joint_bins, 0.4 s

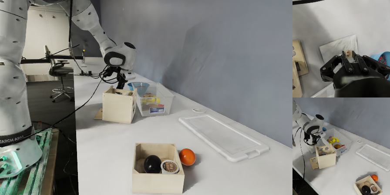R joints 21 13 7 -126 35 141 32, 480 324 48, -8 40 -91, 54 79 30, 35. Camera 225 -662 366, 40 86 -32, 91 -41 3

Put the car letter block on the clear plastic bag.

128 131 128 128 130 131 125 1
